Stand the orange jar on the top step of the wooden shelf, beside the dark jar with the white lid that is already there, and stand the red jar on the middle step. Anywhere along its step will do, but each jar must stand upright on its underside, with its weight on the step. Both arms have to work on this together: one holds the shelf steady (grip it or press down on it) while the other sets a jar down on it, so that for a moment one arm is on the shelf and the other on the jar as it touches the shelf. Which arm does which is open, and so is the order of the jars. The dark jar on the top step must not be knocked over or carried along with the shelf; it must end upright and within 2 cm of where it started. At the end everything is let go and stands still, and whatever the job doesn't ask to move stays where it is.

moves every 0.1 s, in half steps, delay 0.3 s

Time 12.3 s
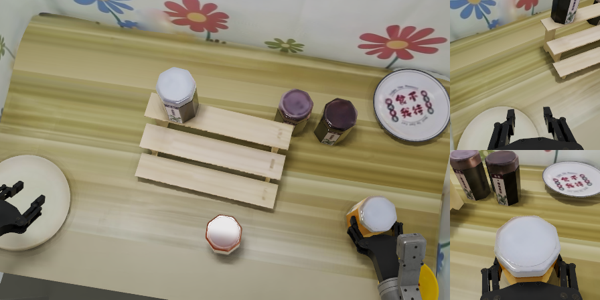C574 R572742282493545589600500508070e569687147 L412714289539558571587502451030e419686169

R418400559506482501490 L604538532496492499500
R417406562506480501490 L604540532496490499500
R409414563506478501490 L602544533496490499500
R407416565506478501490 L603544534496492499500
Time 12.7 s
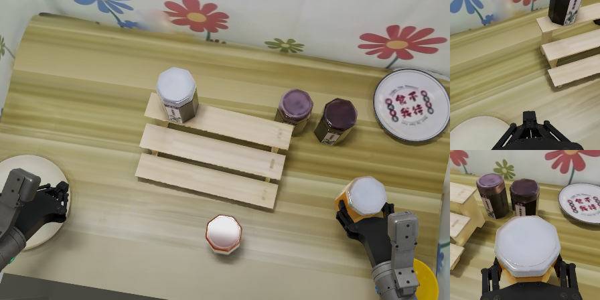C574 R562728288486545588599500516070e570689150 L426721293534562571589502455000e422688169

R403422566506478501490 L599548535494492499500
R401426566508478501490 L597552537496492499500
R397438565506478501490 L585554535496494499500
R397444565506478501490 L574556531495496497500
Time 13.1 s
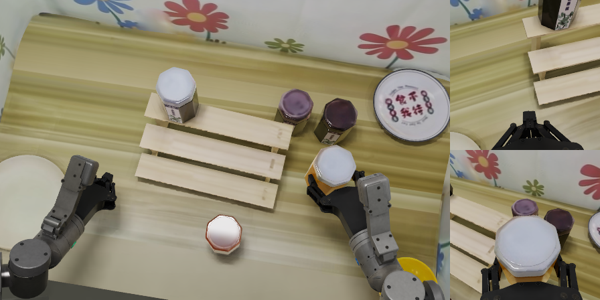C574 R544715300473545585596501530070e572698165 L444731300527565571593502463000e431695174

R393452565506480501490 L546548525e508516527
R393462563504480501490 L531540519e493508519
R394482559502484502490e481502598 L512534510
R396494557504486501490e479496588 L509528503
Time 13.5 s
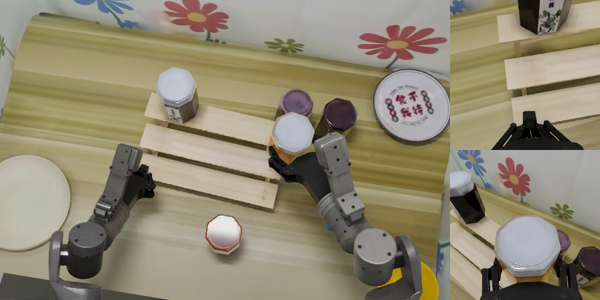C574 R521705314460544580589500545070e570705189 L460743307524567570595500468000e439701181

R421516541504490499490 L502524500
R447528526 L502522500e482498501
R474532514 L502514500e478496501
R485524508 L500506498
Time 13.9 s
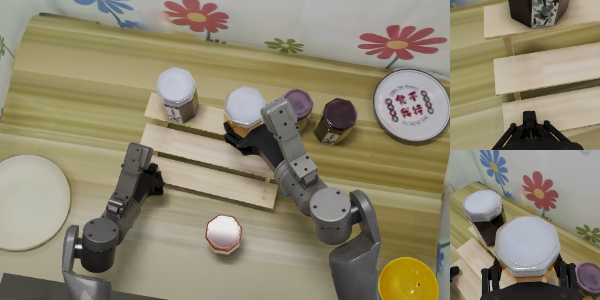C574 R503705323453544577585500553070e566706204 L461748308524567570595500467000e438702183

R493516505e521498507 L501504496
R496514503e526498508 L501504496
R499510504 L502504498
R501508504 L502504498e484496501
